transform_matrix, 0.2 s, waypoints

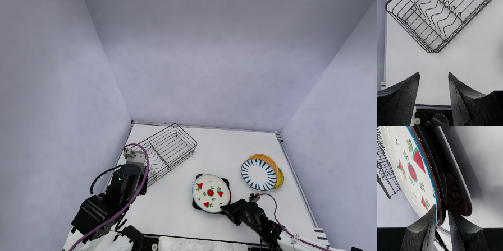R 178 -96 51, 61 51 -61, -47 -38 -79, 16. L 191 285 299, 80 7 -59, 0 -99 -12, 40. Camera -55 75 896, 68 4 -73, 7 -100 1
right matrix: 0.637 -0.472 0.609 0.178 -0.770 -0.385 0.508 -0.096 -0.005 -0.793 -0.609 0.051; gripper: 0.016
left matrix: 0.598 0.002 0.802 0.191 -0.093 -0.993 0.072 0.285 0.796 -0.117 -0.593 0.299; gripper: 0.040

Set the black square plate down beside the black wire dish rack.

right matrix: 0.630 -0.367 0.684 0.200 -0.776 -0.258 0.576 -0.075 -0.035 -0.894 -0.447 0.107; gripper: 0.000
left matrix: 0.565 0.009 0.825 0.196 -0.097 -0.992 0.077 0.285 0.819 -0.124 -0.560 0.309
